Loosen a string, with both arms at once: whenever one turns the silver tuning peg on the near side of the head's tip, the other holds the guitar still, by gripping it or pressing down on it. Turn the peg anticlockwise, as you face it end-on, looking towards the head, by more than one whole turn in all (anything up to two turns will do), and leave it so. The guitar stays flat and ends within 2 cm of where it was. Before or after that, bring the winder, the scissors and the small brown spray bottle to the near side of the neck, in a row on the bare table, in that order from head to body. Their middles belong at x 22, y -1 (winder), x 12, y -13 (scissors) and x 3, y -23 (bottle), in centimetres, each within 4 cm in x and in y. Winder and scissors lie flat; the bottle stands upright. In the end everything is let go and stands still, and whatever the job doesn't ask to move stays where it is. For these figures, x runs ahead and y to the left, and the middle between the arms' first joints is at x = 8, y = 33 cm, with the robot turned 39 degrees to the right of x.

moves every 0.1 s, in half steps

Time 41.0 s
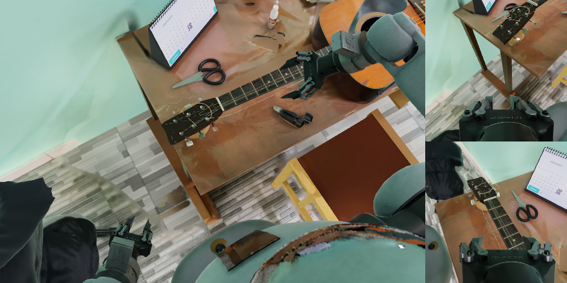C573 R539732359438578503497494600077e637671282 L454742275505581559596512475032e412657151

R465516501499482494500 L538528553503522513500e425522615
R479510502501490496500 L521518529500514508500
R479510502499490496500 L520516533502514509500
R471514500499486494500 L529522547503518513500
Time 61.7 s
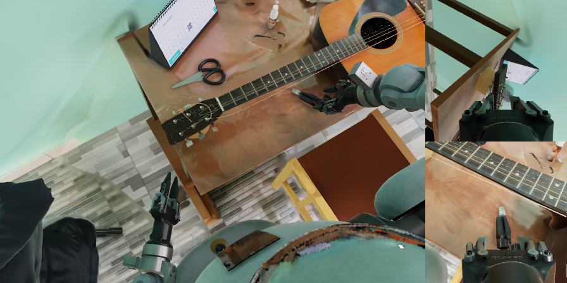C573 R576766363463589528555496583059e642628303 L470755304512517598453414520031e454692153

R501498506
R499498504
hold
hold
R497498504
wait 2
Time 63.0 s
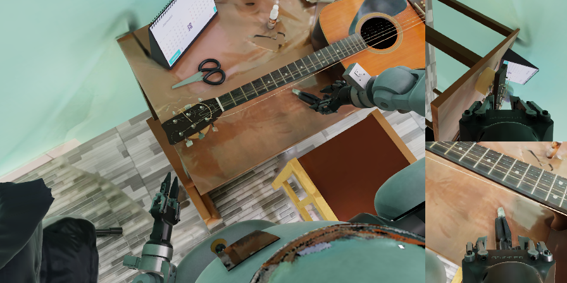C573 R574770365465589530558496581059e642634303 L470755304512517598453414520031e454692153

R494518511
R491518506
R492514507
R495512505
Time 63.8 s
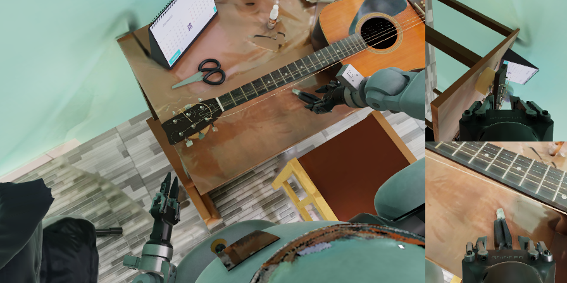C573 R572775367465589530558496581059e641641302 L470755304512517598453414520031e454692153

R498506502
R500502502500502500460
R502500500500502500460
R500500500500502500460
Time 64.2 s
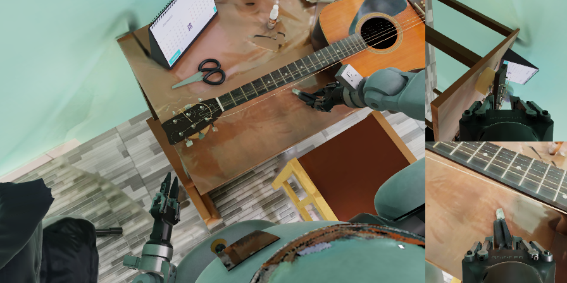C573 R572776368465589530559496581035e641642302 L470755304512517598453414520031e454692153

R500500500500500500466
R498500498500500500466
R498500498500500500466
hold
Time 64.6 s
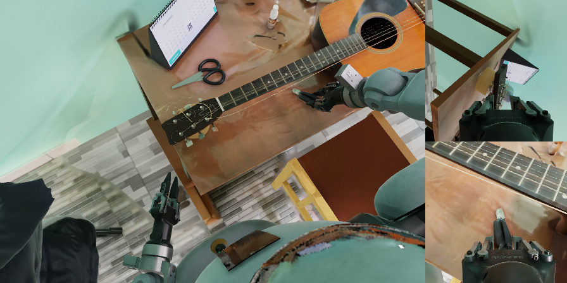C573 R572776367465589530559495581035e641642302 L470755304512517598453414520031e454692153

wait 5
R493478494500496500490
R484458489500492500490
R466458477500480500490
R448472465500470500490
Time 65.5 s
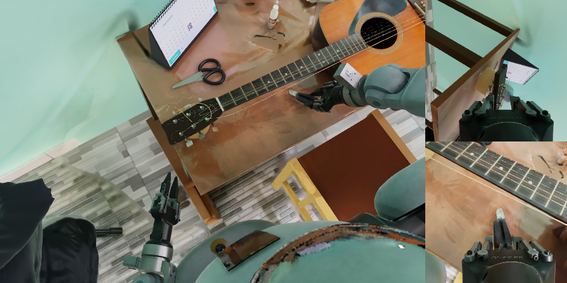C573 R567770363462589526550496586035e642637302 L470755304512517598453414520031e454692153

R460484475502480500490
R460490475502482502490
R450492463500474500490
R451492469500478502490
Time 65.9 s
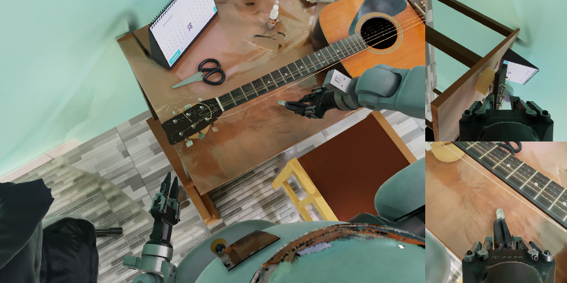C573 R558768357459589520536495593035e641639303 L470755304512517598453414520031e454692153

R447492469500478502490
R447494462500472500490
R448494467500478502490
R449496469502478502490
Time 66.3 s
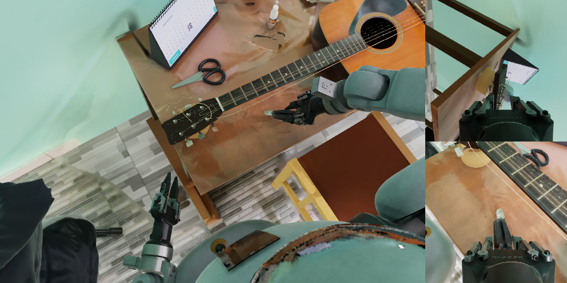C573 R549767350456589513519495598035e640643303 L470755304512517598453414520031e454692153

R445498462502472500490
R448496467500478502490
R447496469500478502490e490538498
R447500462500474500490e486544499
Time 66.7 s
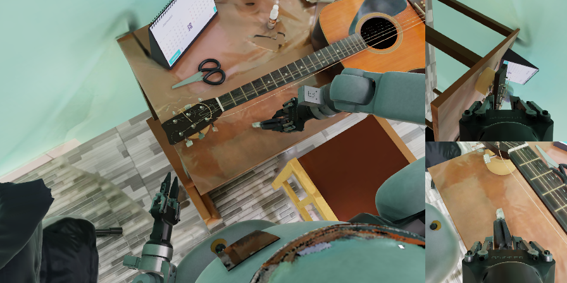C573 R539767342454589504501495600035e638649303 L470755304512517598453414520031e454692153

R448498467500480502490
R447500469500478502490
R444502464500472500490
R449502469500478502490
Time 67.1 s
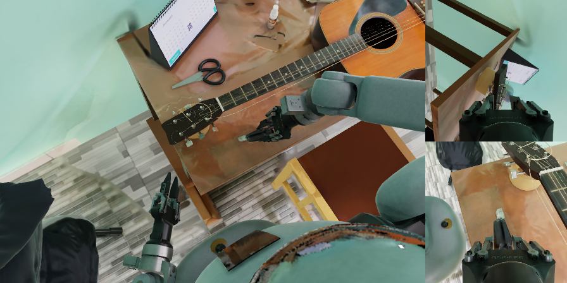C573 R529768335454589496484496599035e634656305 L470755304512517598453414520031e454692153

R451502469502478502490
R454506468502476500490
R451504469500478502490
R465512481500484500490
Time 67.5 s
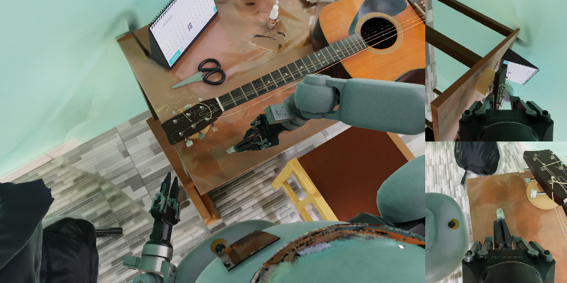C573 R520769328455589489469496595035e630663307 L470755304512517598453414520031e454692153

R478520489500490500490
R484522490500492500490
R489518496500494500490
R490514498500494500490
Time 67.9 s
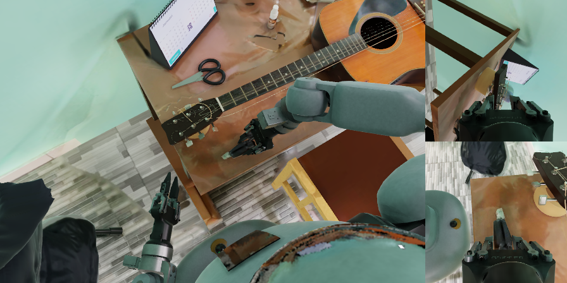C573 R517772326456589486463496593035e626667308 L470755304512517598453414520031e454692153

R492512498
R492510498500496500490
R494508499
R494508501502496500490
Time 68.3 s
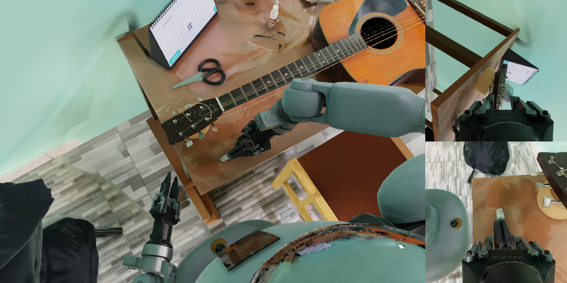C573 R516774325456589485461496592035e625668308 L470755304512517598453414520031e454692153

R494510499
R494508499
R498504502
hold
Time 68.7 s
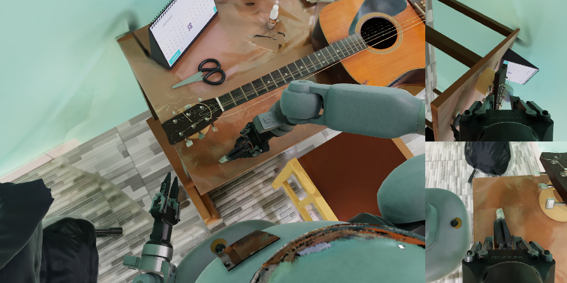C573 R515775324456589485460496592035e624669308 L470755304512517598453414520031e454692153

hold
hold
hold
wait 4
R500500500500498500515
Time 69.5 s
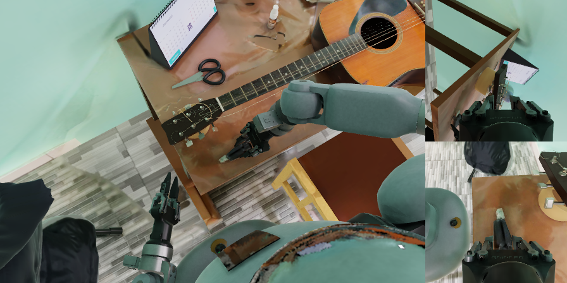C573 R515775325456589485460495591035e624669308 L470755304512517598453414520031e454692153

R500500500500498500515
R500500500500500500514
R500500498500500500505
hold
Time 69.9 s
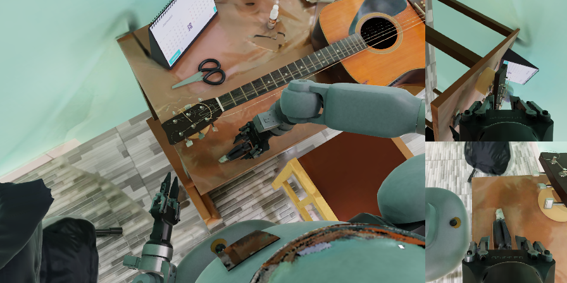C573 R515775325456589485459495591049e624669308 L470755304512517598453414520031e454692153

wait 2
R507476504
R514452509
R509424524
R498406530502498498500
